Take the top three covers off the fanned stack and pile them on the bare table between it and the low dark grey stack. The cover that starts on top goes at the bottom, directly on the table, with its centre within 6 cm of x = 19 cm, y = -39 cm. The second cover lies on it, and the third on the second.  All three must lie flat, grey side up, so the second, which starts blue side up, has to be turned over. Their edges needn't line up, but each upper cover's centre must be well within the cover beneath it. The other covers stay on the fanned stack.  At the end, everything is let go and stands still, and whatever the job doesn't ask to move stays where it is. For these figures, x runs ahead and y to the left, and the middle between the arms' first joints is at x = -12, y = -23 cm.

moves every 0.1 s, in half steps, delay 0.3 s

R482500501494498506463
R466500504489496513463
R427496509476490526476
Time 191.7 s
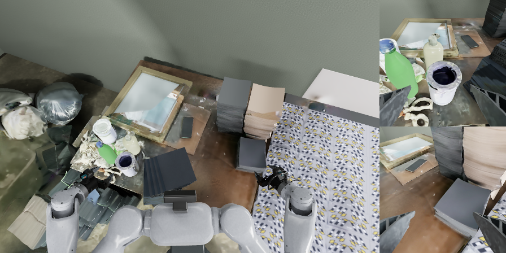C560 R586756340469559574593502538082e581725220 L391754337532557576592499462083e396714216

R397496511465488536495
R379494514463484540500
R373494513461482541500e567470575
R371494515461482541500e568456585
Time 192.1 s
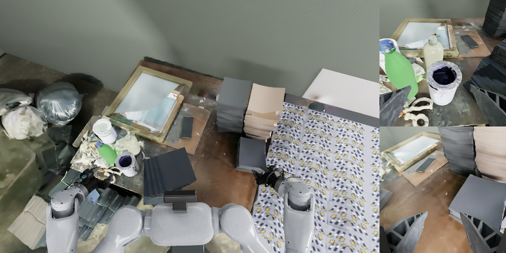C560 R576756341457563565590521538046e586724224 L391754337532557576592499462083e396714216

R373502509457482541500
R373504507457482543500
R375502507457480543500e550456616
R375502507457480543500e541458627
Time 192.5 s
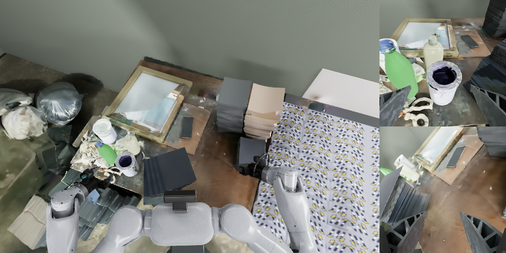C560 R551754343432559542573559535046e598719239 L391754337532557576592499462083e396714216

R373506507455482541500
R379506506459484539500
R387506504463484536500
R420504500472486526500
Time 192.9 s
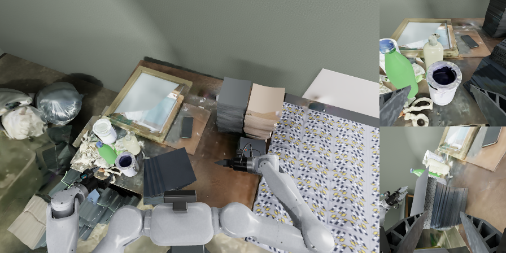C560 R526752346411542518545587520046e607713261 L391754337532557576592499462083e396714216

R448504498483490517500
R476504500491496507500
R492504499
hold
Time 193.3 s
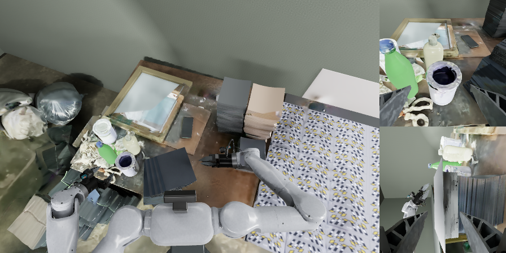C560 R507752347403523503523597502046e609713281 L391754337532557576592499462083e396714216

hold
hold
R489506491499500512479
R479508484500500524479
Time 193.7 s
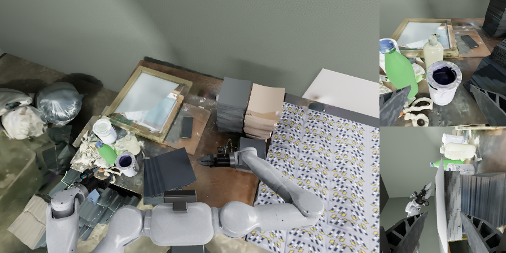C560 R505752347402521501521598500046e608714284 L391754337532557576592499462083e396714216

R466516476498500528488
R456516475498500528500
R463512477497498516500
R477508484
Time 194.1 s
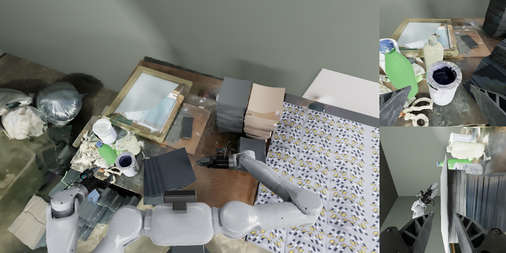C560 R502752346400509502509600501025e608715286 L391754337532557576592499462083e396714216

R488500495500500500475
R494500498500500500475
R498498498500500500489
hold
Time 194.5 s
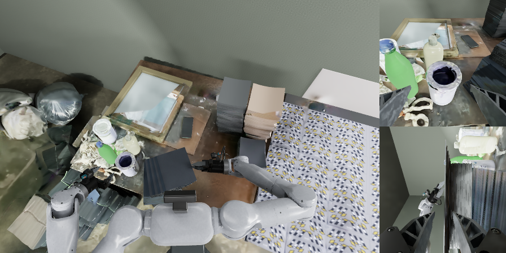C560 R496754343400500502500600500018e607717291 L391754337532557576592499462083e396714216

hold
hold
R500490500
R500482500
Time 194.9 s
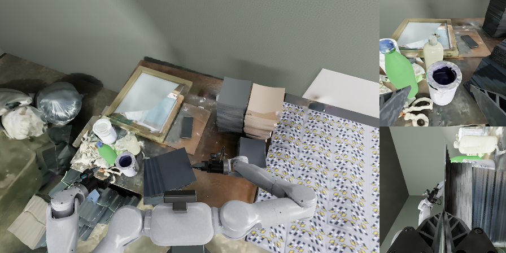C560 R496754342400500501500600500001e607717291 L391754337532557576592499462083e396714216

R506470502
R512462505
R510474505
R504490502
hold
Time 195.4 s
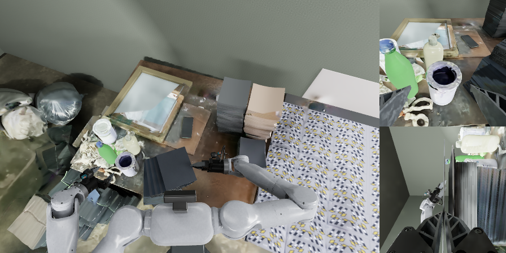C560 R497750342400500501500600499001e607716289 L391754337532557576592499462083e396714216

hold
R516496499500506500499
R534496500500514500499
R574494501500530498499
R604494501498544498499
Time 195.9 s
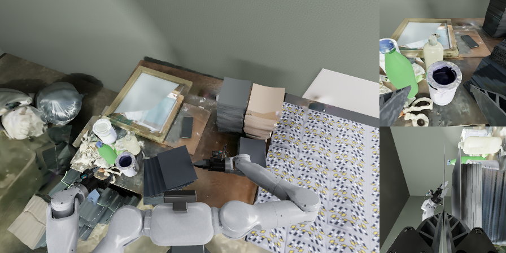C560 R498748343400500502500600500002e608715286 L391754337532557576592499462083e396714216

R626492503498554498499
R632492501498556498499
R634496501498558496499
R634500499498558496499
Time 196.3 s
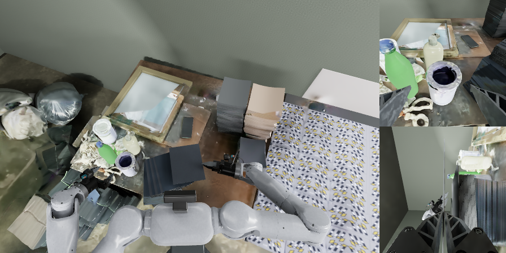C560 R513746343403501524501600500002e608711266 L391754337532557576592499462083e396714216

R609538494497556490499
R587574490493554483499
R535604484489538483499
R499620484487526481499
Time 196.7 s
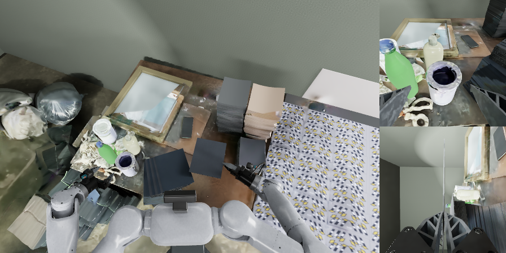C560 R538746343420504559504600499002e600705240 L391754337532557576592499462083e396714216

R473622484485520485499
R465618484487518487499
R459620483487516487499
R459622485487514485499
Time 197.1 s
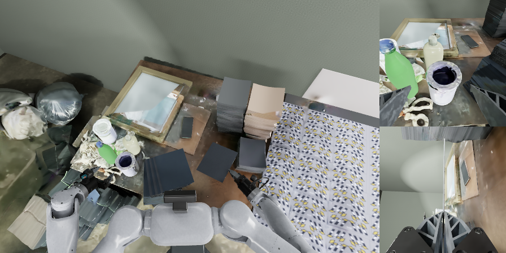C560 R546768341440519578518598490002e596704235 L391754337532557576592499462083e396714216

R465606488491508489499
R471590490492504495499
R484558499
R492530503
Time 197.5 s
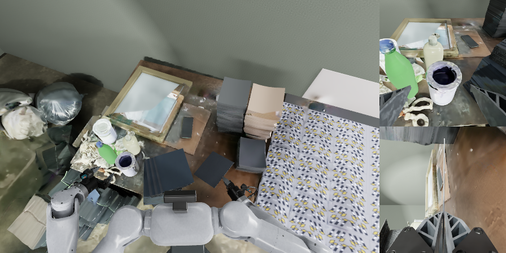C560 R540792339454531583526594479002e603713246 L391754337532557576592499462083e396714216

R500514506502498498540
R500510504502500498540
R500520504488502499533
R502532504474504498513
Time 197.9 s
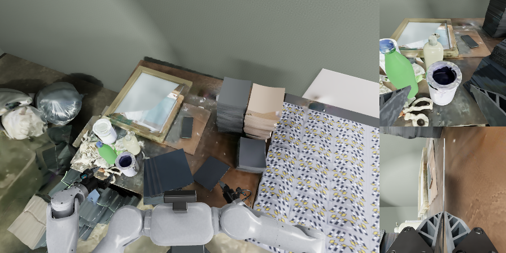C560 R537802338456534583527593476007e606721256 L391754337532557576592499462083e396714216

R495526508466504500500
R493524510462504499500
R492508505480500499500
R494498502
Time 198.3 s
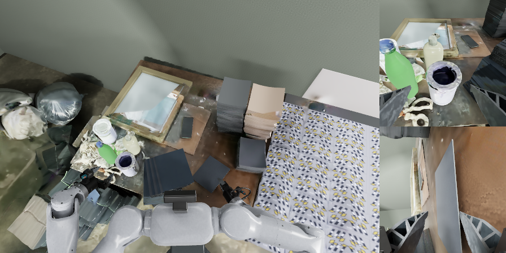C560 R537808339458545579527589464044e606721258 L391754337532557576592499462083e396714216

R500502496
hold
hold
R513500487
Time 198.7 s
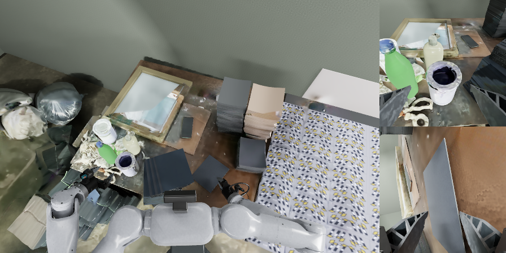C560 R536809340459554573527584453044e607719260 L391754337532557576592499462083e396714216

R528498476
R522474473500490504500
R510450477501478508500
R480422495505468510500
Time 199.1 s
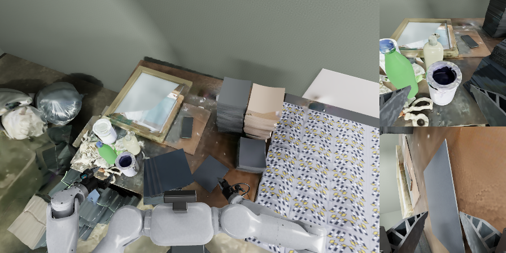C560 R537809339458554573527584453044e607718258 L391754337532557576592499462083e396714216

R457406509509462511500
R443396518511456513500
R440396520509456513500
R438396524511454513500
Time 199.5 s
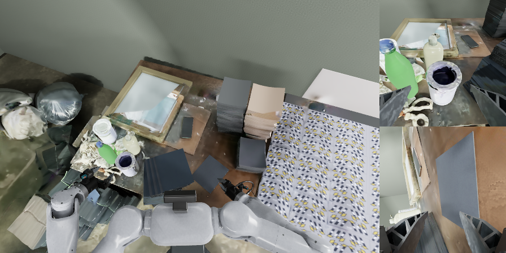C560 R535797336441549564530587461044e604712248 L391754337532557576592499462083e396714216

R434394525513452515500
R432400525513450515500
R428402525513448515500
R428414525513448515500
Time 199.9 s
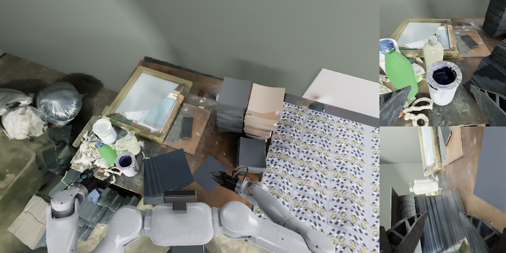C560 R522776339418538543530592476044e605711252 L391754337532557576592499462083e396714216

R430426523513448515500
R449452516509462511500
R465472514506476506500
R483490507502490502500
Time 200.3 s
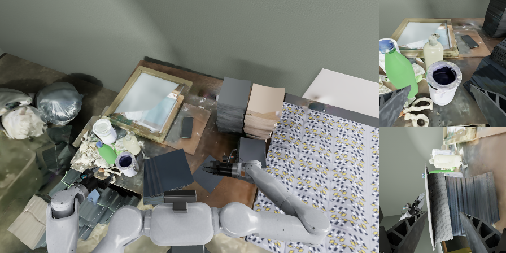C560 R508757343404525513524597493044e609714271 L391754337532557576592499462083e396714216

R494496504
hold
hold
R490504495501500512480
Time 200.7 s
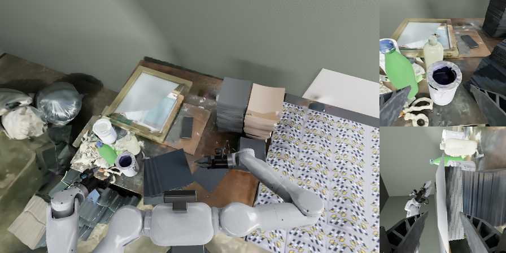C560 R502752345402521499521598500044e608713285 L391754337532557576592499462083e396714216

R479508490500500524480
R465520482496500528488
R456520477496498528500
R465518480495498514500
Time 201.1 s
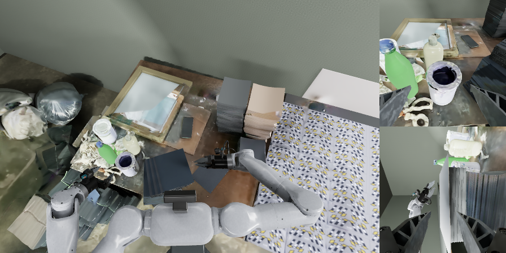C560 R501751345401514500514599502031e608714287 L391754337532557576592499462083e396714216

R477512486
R488502493500498502476
R496502496500498502476
R500504500498500500489
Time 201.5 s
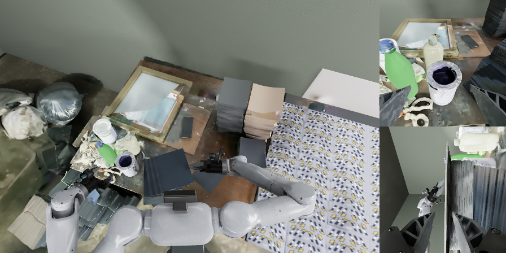C560 R494754342400501500501600500024e606716294 L391754337532557576592499462083e396714216

hold
hold
hold
R500492498
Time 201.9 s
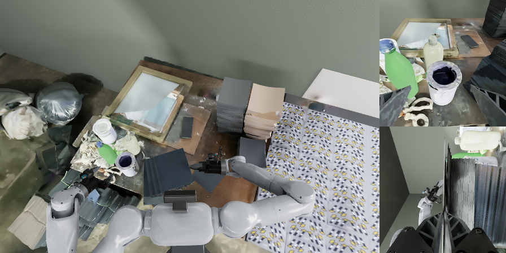C560 R493754341400500499500600500001e606716294 L391754337532557576592499462083e396714216

R500484498
R506470502
R512460507
R510472507
R504488502
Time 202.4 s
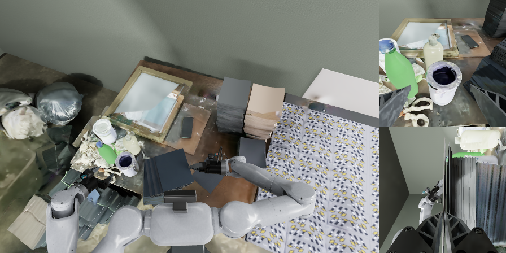C560 R493752341400500499500600499001e606715293 L391754337532557576592499462083e396714216

hold
hold
hold
hold
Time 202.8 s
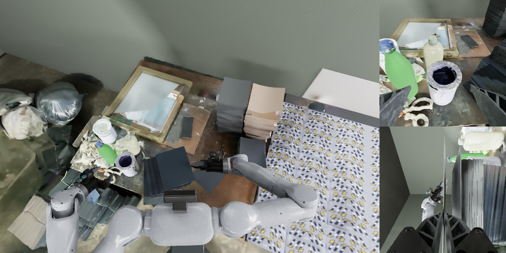C560 R495749342400500499500600499001e607715290 L391754337532557576592499462083e396714216

R518496501502508500499
R536496501502516498499
R580494504500536498499
R616490502500550498499
R640490504498560498499
R646490502498562498499
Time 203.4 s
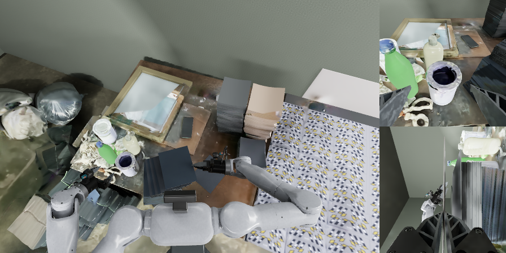C560 R500748341400501507501600501001e608714281 L391754337532557576592499462083e396714216

R646492502502562494499
R646494500507562490499
R602512499536540466499
R556530498560520438499
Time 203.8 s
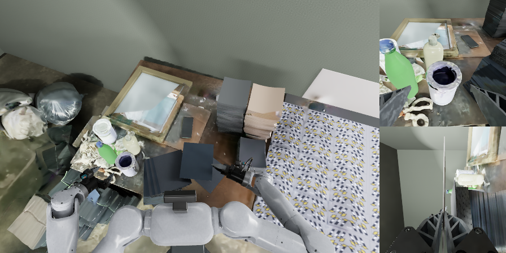C560 R526746342410502544503600500001e603711247 L391754337532557576592499462083e396714216

R522532502569504431499
R508532501569498431499
R502538502569494431499
R498540500567492429499
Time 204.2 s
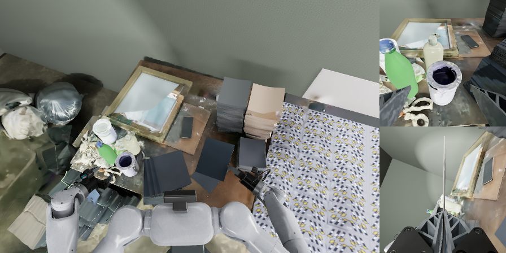C560 R543750341425510565536589528001e592712229 L391754337532557576592499462083e396714216

R496544498567488429499
R494546498567486431499
R494554500567482431499
R492556497567480431499
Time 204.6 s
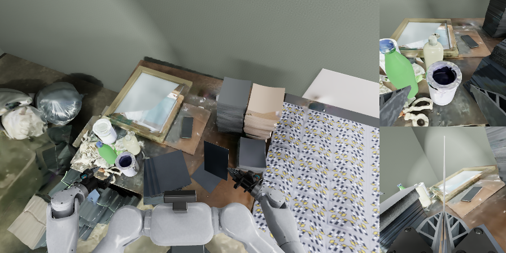C560 R543759341428516568568534565001e590718227 L391754337532557576592499462083e396714216

R492560497565476430499
R490562497563474432499
R490564499563472432499
R490564501563472432499
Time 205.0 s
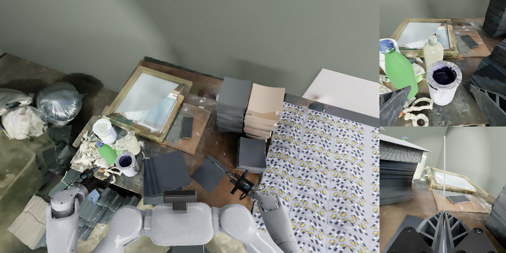C560 R541771340428522566556461573001e589724227 L391754337532557576592499462083e396714216

R492570503561472434499
R492578503561474436499e409608490
R494576506541484461499e434580501
R494576504521492481499e463552509
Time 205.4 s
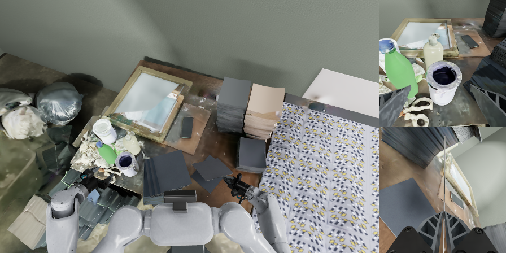C560 R539785338428531562508415552001e583738226 L391754337532557576592499462083e396714216

R494554502506498498499
R498534500
R498518502500500500540e531482510
R498512502498500500540e545468511
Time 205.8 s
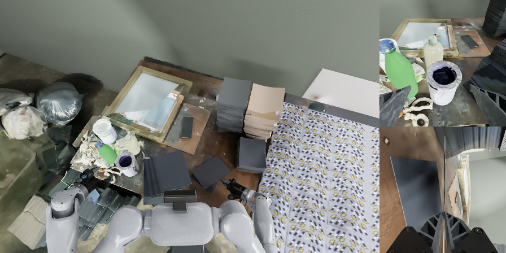C560 R538799339429534562482407531001e574750227 L391754337532557576592499462083e396714216

R494524494493496487533
R494534496490496475513
R488528499488494469500e539472515
R484524501488492465500e543474521
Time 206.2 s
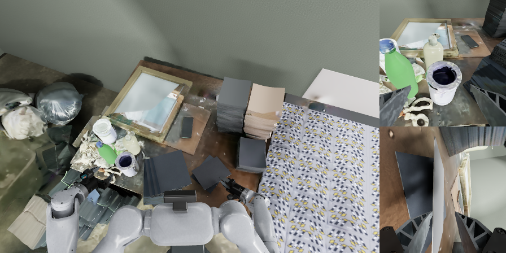C560 R539803340430535563481407531037e578749229 L391754337532557576592499462083e396714216

R484514495493492479500
R490502495
R498502498
hold
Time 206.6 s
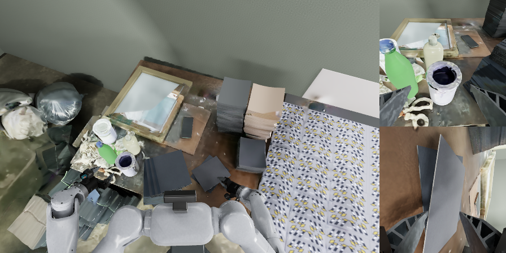C560 R537809340438554558461416537044e583745231 L391754337532557576592499462083e396714216

R498502498
R498502498
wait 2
R509500483
R518498469
R509472465500492502500
R492446467502484506500
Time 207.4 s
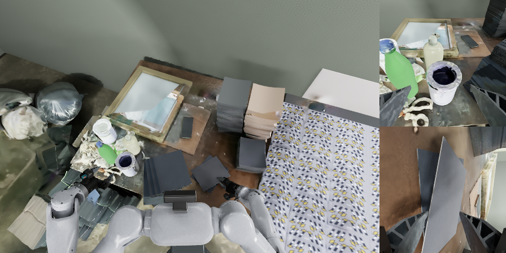C560 R537809340438554557460416536044e584745231 L391754337532557576592499462083e396714216

R465420490505474510500e548452523
R445408508505468514500e570454557
R433400515507462513500
R433402517507460513500
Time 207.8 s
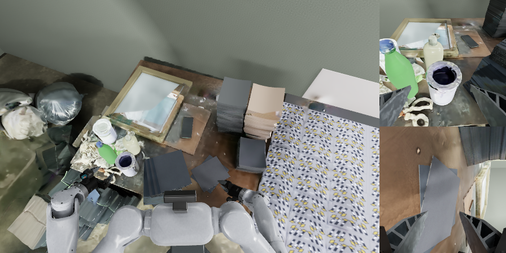C560 R536801334432551552461414533044e585739229 L391754337532557576592499462083e396714216

R432400519507462513500e563464597
R434400521509462513500e562454611
R429404517509458513500
R426408519509456513500
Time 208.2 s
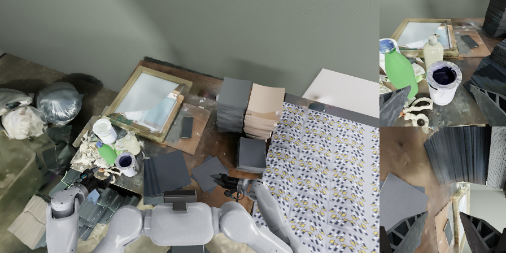C560 R523781337416540535465409521044e598732243 L391754337532557576592499462083e396714216

R426418519509458515500
R428430519509458513500
R447458512506468506500
R466480506504478500500
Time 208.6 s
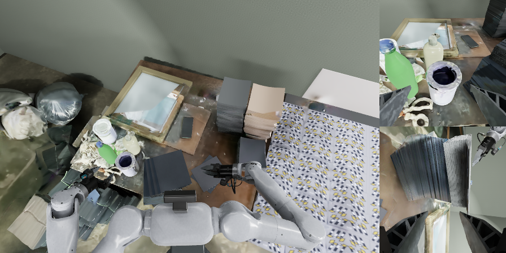C560 R509761341405527513474404507044e607721268 L391754337532557576592499462083e396714216

R484496501502490500500
R494500502
hold
hold
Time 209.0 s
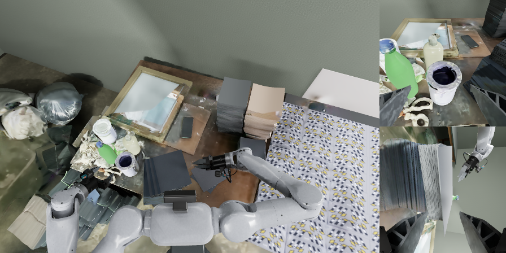C560 R499752343402521495479402500044e607707290 L391754337532557576592499462083e396714216

hold
R490502495499500512480
R481508491498500524480
R469520480496498526488
